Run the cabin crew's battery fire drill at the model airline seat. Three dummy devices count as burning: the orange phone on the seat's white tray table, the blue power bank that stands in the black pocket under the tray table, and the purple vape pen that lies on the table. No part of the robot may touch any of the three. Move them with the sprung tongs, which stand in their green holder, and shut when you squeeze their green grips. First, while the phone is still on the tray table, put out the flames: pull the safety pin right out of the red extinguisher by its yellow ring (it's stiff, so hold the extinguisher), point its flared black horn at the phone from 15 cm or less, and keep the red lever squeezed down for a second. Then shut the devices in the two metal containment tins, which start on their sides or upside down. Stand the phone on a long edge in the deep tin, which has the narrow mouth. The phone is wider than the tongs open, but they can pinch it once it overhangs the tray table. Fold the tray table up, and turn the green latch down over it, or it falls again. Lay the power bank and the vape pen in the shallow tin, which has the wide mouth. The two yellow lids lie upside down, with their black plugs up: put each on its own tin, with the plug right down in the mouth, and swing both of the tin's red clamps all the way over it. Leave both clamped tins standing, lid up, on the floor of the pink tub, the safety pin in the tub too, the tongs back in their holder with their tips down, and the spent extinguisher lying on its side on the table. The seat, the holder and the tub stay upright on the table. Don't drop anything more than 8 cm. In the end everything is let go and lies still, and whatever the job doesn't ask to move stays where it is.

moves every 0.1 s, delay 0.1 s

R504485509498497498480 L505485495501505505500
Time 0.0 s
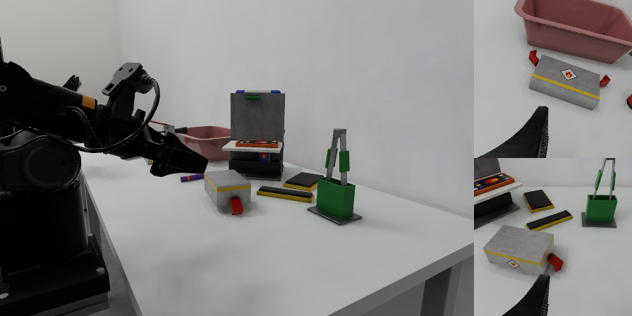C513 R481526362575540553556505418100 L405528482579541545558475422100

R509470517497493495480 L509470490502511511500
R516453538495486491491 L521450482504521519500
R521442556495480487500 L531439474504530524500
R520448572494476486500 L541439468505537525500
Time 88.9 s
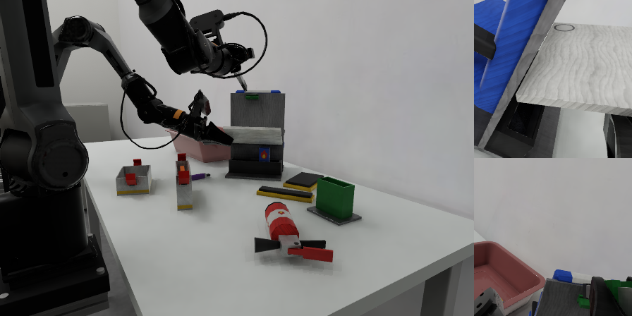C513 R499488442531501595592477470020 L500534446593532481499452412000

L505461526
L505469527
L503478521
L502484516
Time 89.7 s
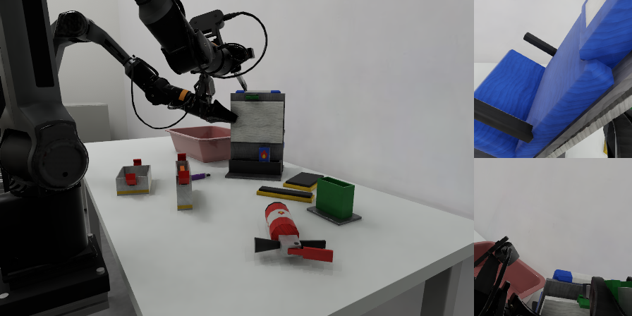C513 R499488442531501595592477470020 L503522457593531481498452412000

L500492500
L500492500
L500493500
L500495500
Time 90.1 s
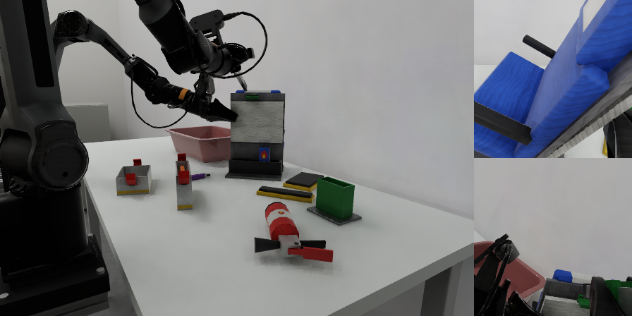C513 R499488442531501595592477470020 L503521457593530481497452412000

L500498500
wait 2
R500505499
R500511498
R499516498
R500521498
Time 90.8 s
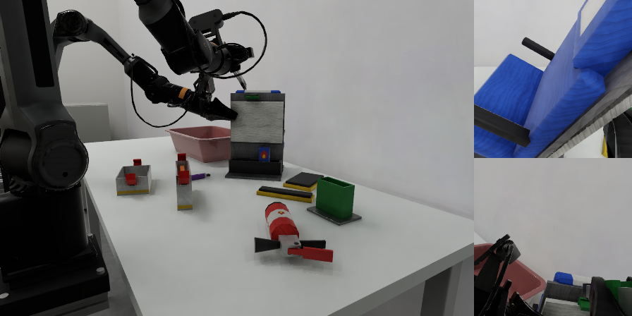C513 R498488442531499595592476470020 L503521457593530481497452412000

R502523498
R503522499
R504521499
R504520498
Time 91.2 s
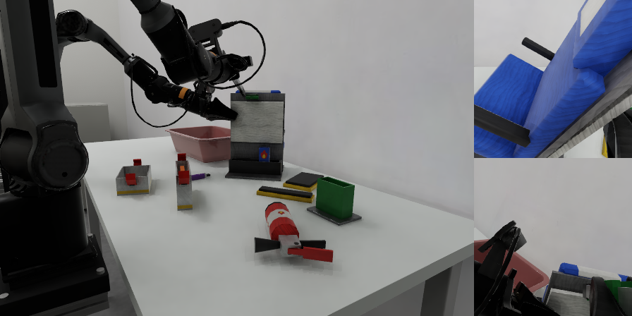C513 R498493442530499595593476471020 L503521457593530481497452412000

R507519497
R509517497
R512514496
R515513495
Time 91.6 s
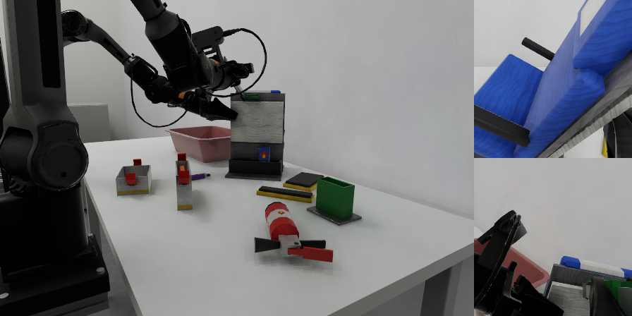C513 R498496442529499596593476471020 L503520457593530481497452412000

R517512495498503501490
R520511494498503501490
R519509495498504501490
R518508495498504501490
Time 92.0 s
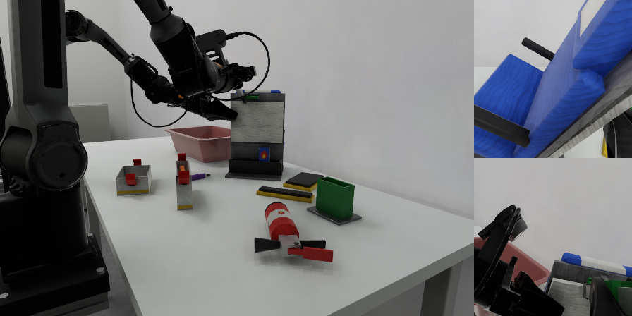C513 R499497441527499596593476473020 L503520457593530481497452412000

R517507495498505500490
R517506494498505500490
R516506494499505500490
R516506495499505500490
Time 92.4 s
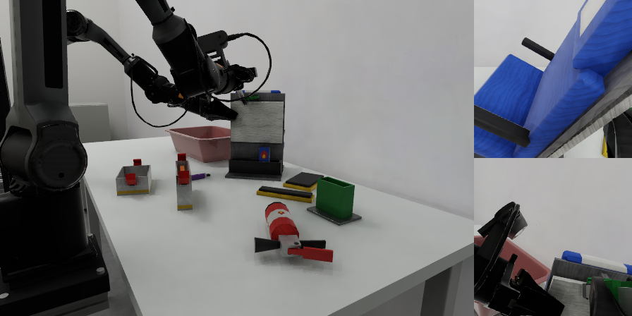C513 R499498441527499596594477474020 L503520457593530481497452412000

R515504495499505500490
R512503496499504500490
R508501497499503500490
R504500498
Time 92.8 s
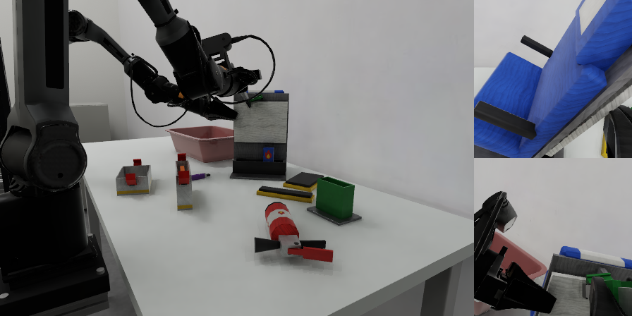C513 R502499440530500596593476471020 L503520457594530481497452412000

hold
R499498501
R499498501
R499498501
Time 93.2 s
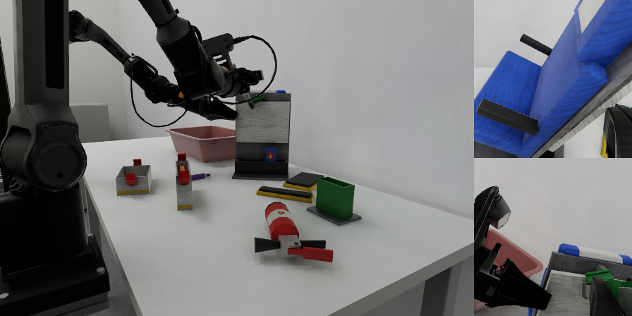C513 R503500440531501595592476470020 L503520457594530481497452412000

R499498501
R499498500
R498498500
R498498501
R499499500
R499499500
R499499500
R499499500
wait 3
R502499500
R504499500
R504499500
R503499500
R503499500
R502499500
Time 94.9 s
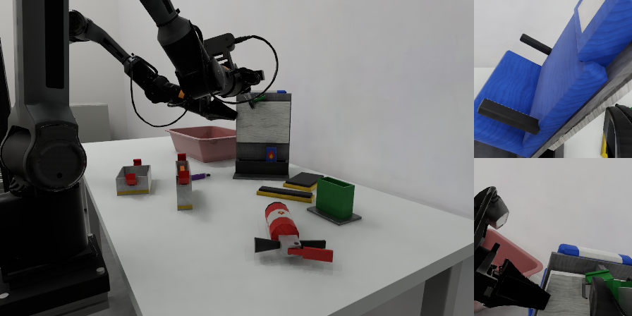C513 R504500440531501595593476470020 L503520457594530481497452412000

R502499500
R502499500
R502499500
R502499500
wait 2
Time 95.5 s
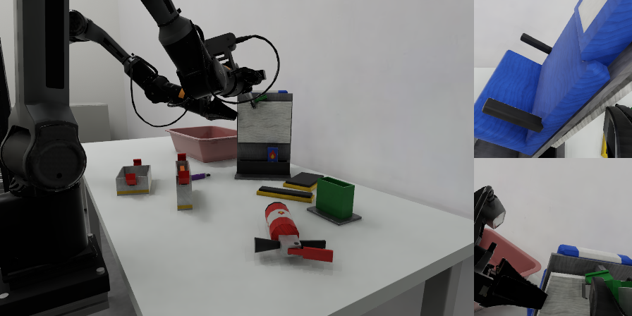C513 R505499440531501595592476470020 L503520457594530481497452412000

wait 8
R493500494
R488501487
R486495479500499500490
R486491474498498501490
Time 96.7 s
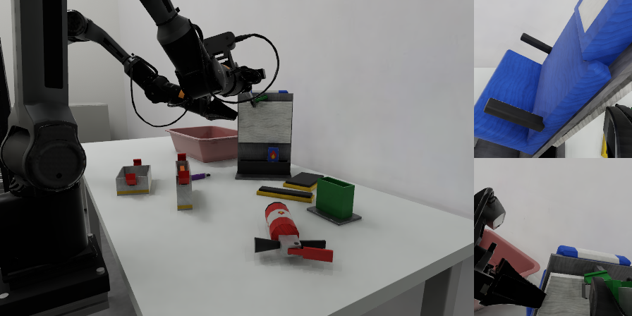C513 R504498438532500595592476469020 L503520457594530481497452412000

R494482487498494500490
R499479502498489500490
R499491515497488502490
R497502519496490504490
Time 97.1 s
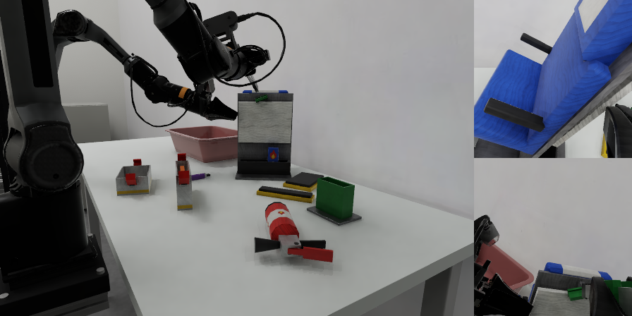C513 R506488434527495596592473472020 L503520457594530481497452412000

R495514515495494505490
R494518509494496505490
R493518505495498504490
R492516504495498504490
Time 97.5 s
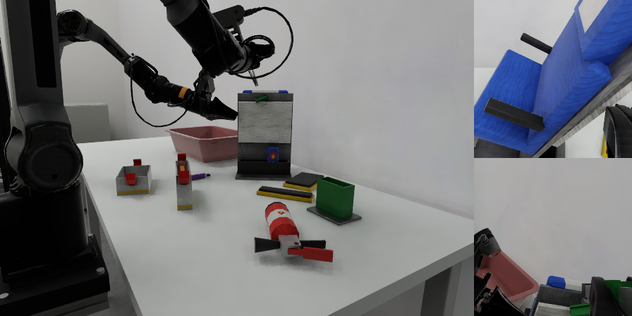C513 R507486437522496597594474478020 L503520457594530481497452412000

R493516503495498503490
R493516503495498504490
R494514503496499503490
R495511502497499502490
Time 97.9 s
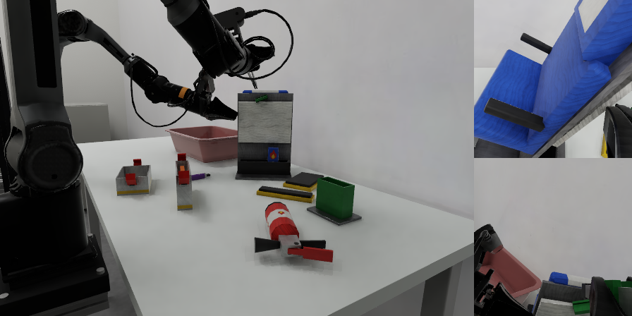C513 R507488437522498598594475478020 L503520457594530481497452412000

R496507501
R498503500
hold
hold
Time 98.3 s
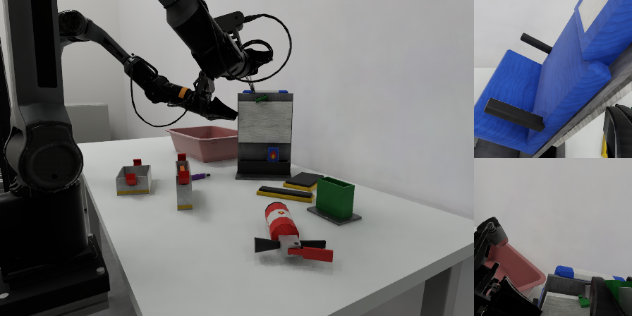C513 R506490438521500598595476480020 L503520457594530481497452412000

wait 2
R500506500
R502511500
R502514500
R504512500
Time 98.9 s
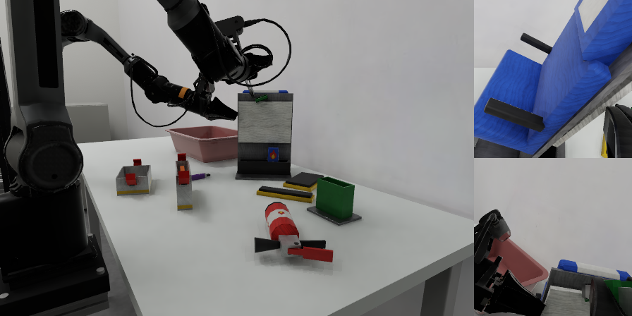C513 R505493438520502598595476481020 L503520457594530481497452412000

R505509500
R505507499
R508504498
R511503498503501499490
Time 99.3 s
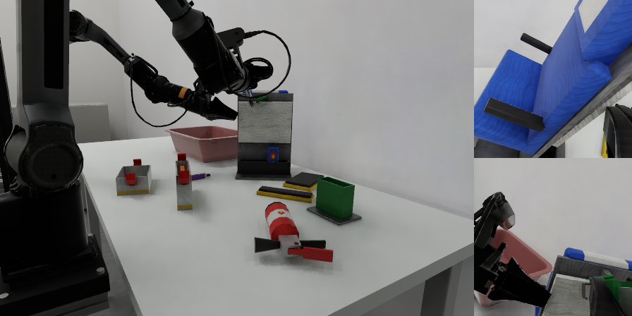C513 R505498438519503598596477482020 L503520457594530481497452412000

R514500497503502499490
R515497497502501499490
R516494498502501498490
R515492498503501498490
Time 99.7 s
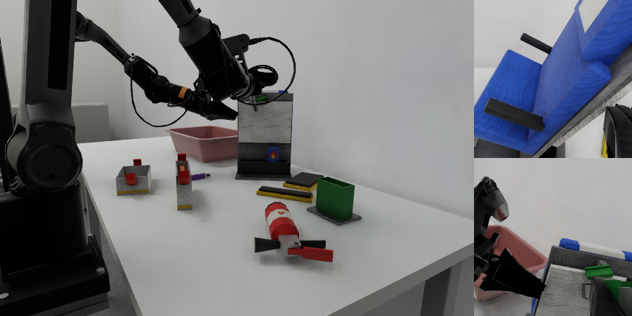C513 R508501438520503598595477481020 L503520457594530481497452412000

R510493499503500499490
R506493499
R504492500
R504492500
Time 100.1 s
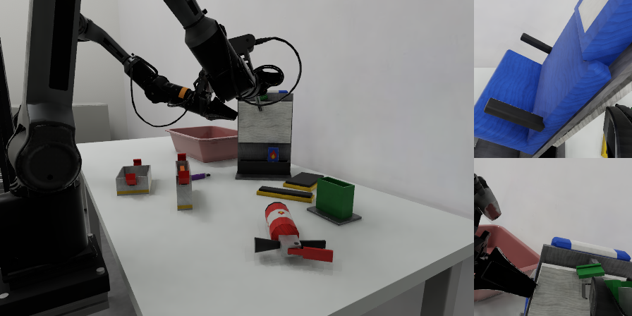C513 R511501437521503598595477481020 L503520457594530481497452412000

R504492500
R504493499
R503494499
R502497500
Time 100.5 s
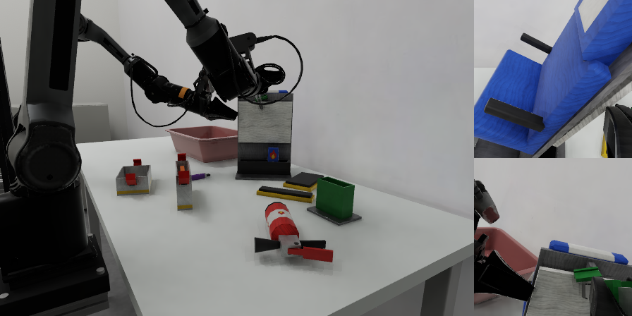C513 R511499437520501598595477480020 L503520457594530481497452412000

R501498500
hold
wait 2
R496500492
R493500484
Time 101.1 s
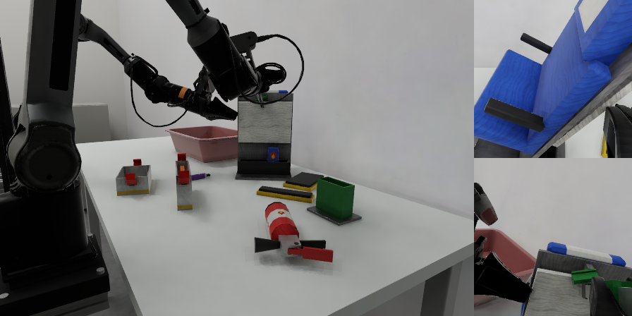C513 R512499437520500598595477480020 L503520457594530481497452412000

R483493478498500500490
R475484476496500499490
R477476493498499499490
R484475510501500499490
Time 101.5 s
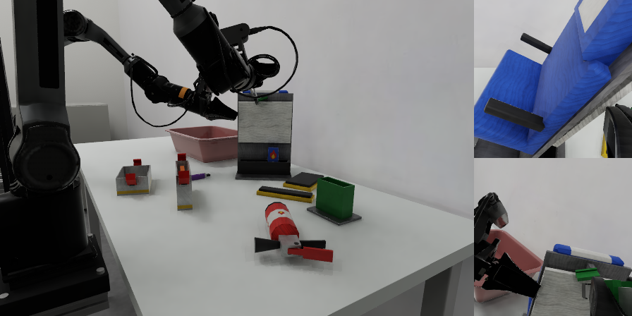C513 R507495431520501598595476481020 L503520457594530481497452412000

R494486520
R500492522500502501490
R503497513500503501490
R504503506499503502490
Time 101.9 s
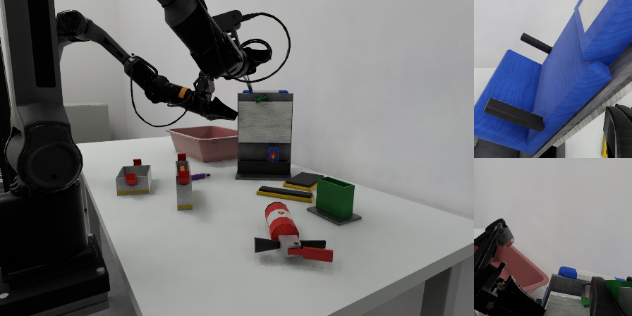C513 R504489436519499598595475482020 L503520457594530481497452412000

R502505502
R502504502
R501504502
R501504502
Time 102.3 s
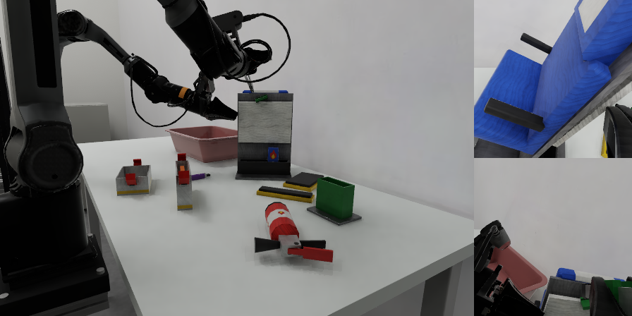C513 R505489437520499598595476480020 L503520457594530481497452412000

R501503501
R501502500
hold
hold
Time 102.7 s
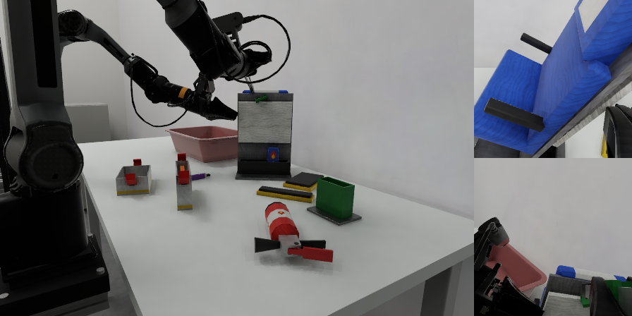C513 R505490438521500598595477479020 L503520457594530481497452412000

hold
R501506500
R503511500
R503514500
R502514499
R501513499
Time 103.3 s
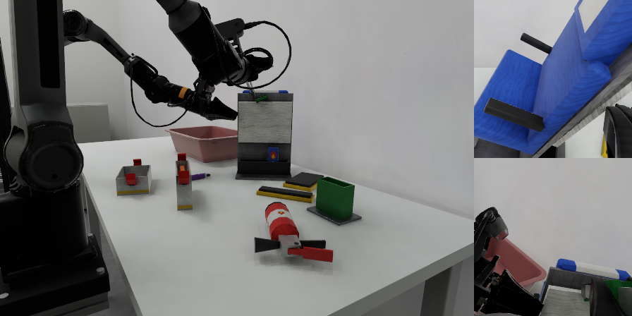C513 R506494438522501598595476479020 L503520457594530481497452412000

R502512498
R504511498
R507511497
R510507496
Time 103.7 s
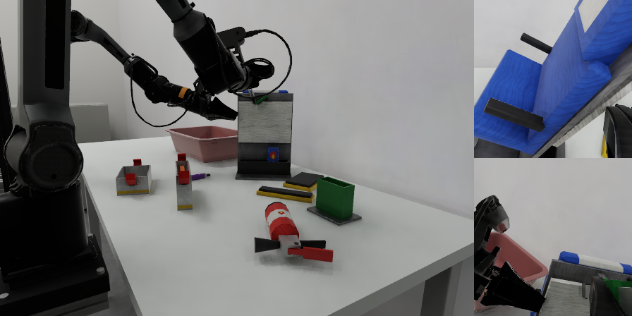C513 R507497439521501598595476480020 L503520457594530481497452412000

R512503496
R514501496
R516500496
R513497496
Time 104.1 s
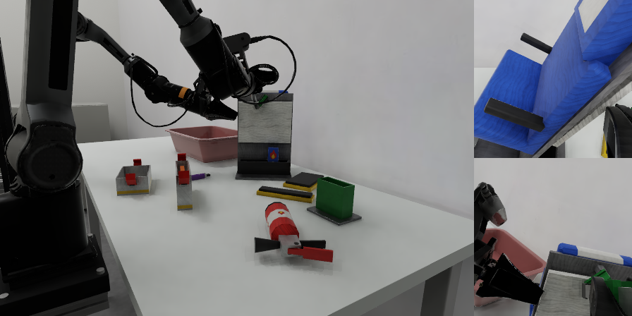C513 R509500439520502598595477481020 L503520457594530481497452412000

R509495496
R506494496
R504494497
R504494497
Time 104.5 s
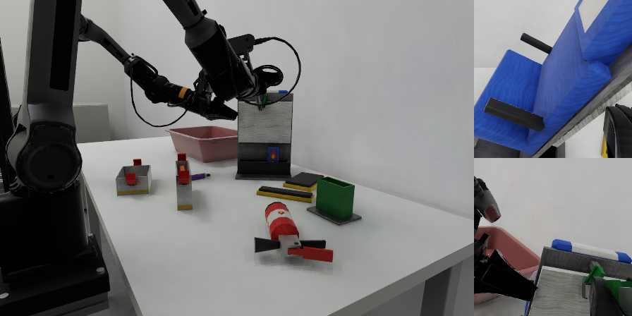C513 R511500438521502598595477480020 L503520457594530481497452412000

R504494497
R503495497
R501497498
R500498499
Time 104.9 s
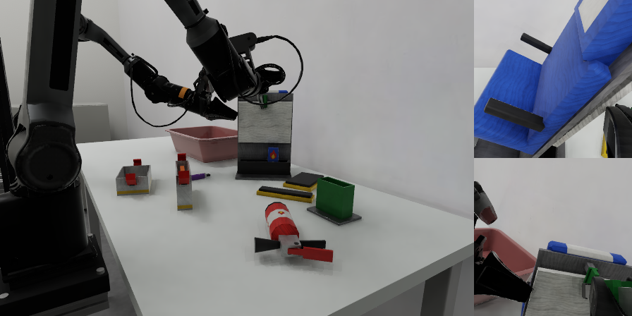C513 R512499438521501598595477479020 L503520457594530481497452412000

hold
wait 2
R495500491 L487501499
R491500483 L474501497501500501500
R503513483496498503490 L464504517499492505500
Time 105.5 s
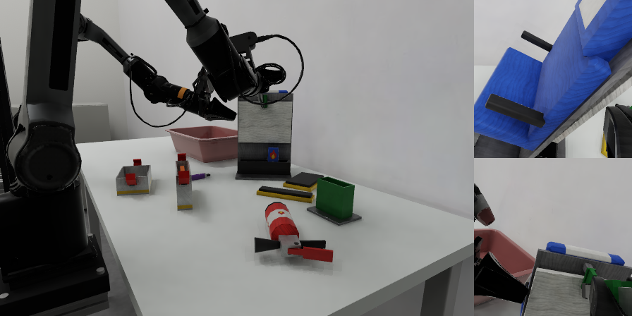C513 R512499436522500598595477479020 L501521457593531481498452412000

R515527489492497505490 L461504537497483508500
R533543500487496510490 L459509559494474513500
R545555508484495513490 L457515572491469517500
R553562512483496515490 L449521571487467520500
